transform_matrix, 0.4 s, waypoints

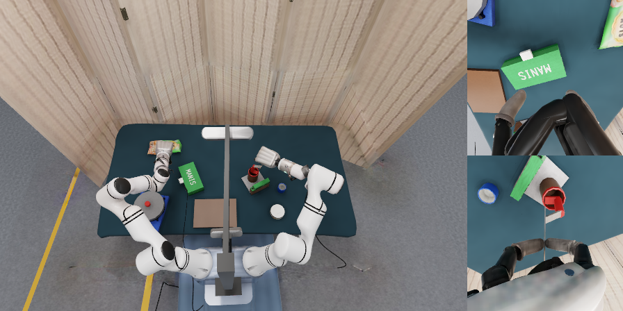R 461 -194 236, 33 -3 -94, 45 89 13, 1, tips 15 98 108, 5 107 145, -8 78 94, -25 81 77, -43 76 77. L 518 277 221, 0 -30 -95, 100 3 0, 53, tips 23 88 127, 44 133 144, 34 76 79, 51 74 70, 61 80 51. Camera -149 -3 1396, 49 -3 -87, -5 -100 1
right matrix: -0.833 0.445 0.329 0.461 0.462 0.886 -0.029 -0.194 -0.305 0.128 -0.944 0.236; gripper: 0.001; thumb: 0.015 0.098 0.108; index: 0.005 0.107 0.145; middle: -0.008 0.078 0.094; ring: -0.025 0.081 0.077; little: -0.043 0.076 0.077
left matrix: -0.028 1.000 0.004 0.518 0.954 0.028 -0.298 0.277 -0.298 -0.004 -0.955 0.221; gripper: 0.053; thumb: 0.023 0.088 0.127; index: 0.044 0.133 0.144; middle: 0.034 0.076 0.079; ring: 0.051 0.074 0.070; little: 0.061 0.080 0.051

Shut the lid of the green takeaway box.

right matrix: -0.844 0.447 0.296 0.466 0.439 0.893 -0.094 -0.186 -0.307 0.051 -0.950 0.231; gripper: 0.000
left matrix: -0.028 1.000 0.004 0.518 0.954 0.028 -0.297 0.277 -0.297 -0.004 -0.955 0.221; gripper: 0.060; thumb: 0.023 0.089 0.127; index: 0.044 0.132 0.144
